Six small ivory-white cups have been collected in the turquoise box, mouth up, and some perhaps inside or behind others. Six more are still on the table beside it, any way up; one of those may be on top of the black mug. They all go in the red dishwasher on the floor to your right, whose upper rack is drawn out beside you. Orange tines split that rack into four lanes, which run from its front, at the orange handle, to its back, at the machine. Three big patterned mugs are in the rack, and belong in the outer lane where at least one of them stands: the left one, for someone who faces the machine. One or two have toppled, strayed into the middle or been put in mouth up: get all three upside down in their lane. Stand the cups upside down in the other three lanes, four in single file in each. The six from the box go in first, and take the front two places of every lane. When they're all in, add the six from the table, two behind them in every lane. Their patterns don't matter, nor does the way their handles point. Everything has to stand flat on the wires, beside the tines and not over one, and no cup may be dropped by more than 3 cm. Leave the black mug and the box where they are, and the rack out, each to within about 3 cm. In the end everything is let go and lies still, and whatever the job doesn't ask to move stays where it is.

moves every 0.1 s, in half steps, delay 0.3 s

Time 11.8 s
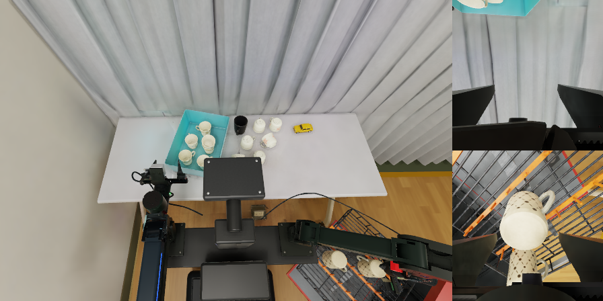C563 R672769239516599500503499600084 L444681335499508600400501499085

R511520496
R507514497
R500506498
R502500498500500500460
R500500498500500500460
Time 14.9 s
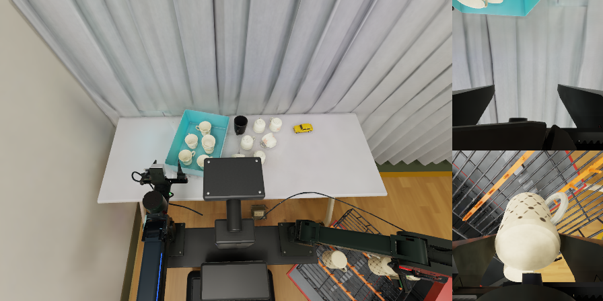C563 R681758246518598500498500600075 L444681335499508600400501499085

R527502559501494504490
R520504550500494502490
R513508543500496500490
R504538523
R501558508
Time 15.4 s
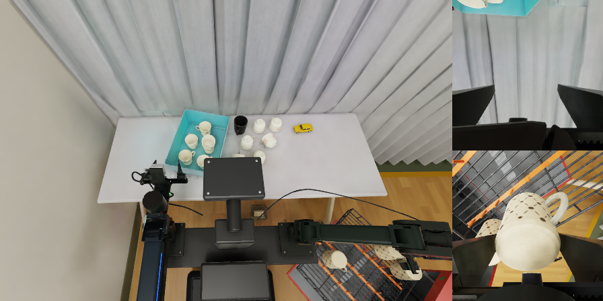C563 R689756259517599502492499600075 L444681335499508600400501499085

R496562499
R496550499
R502530498
R504526499
R500526498
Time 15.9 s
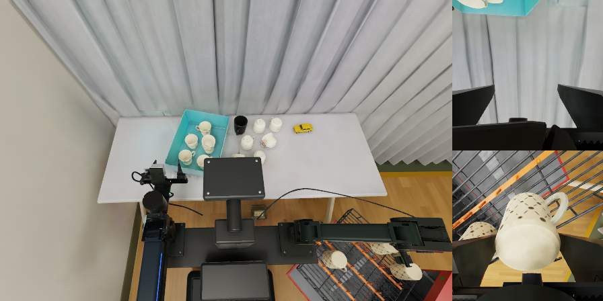C563 R689767262516599502491499600075 L444681335499508600400501499085

R496528499
R494526499
R498524498
R500522498
R498522498
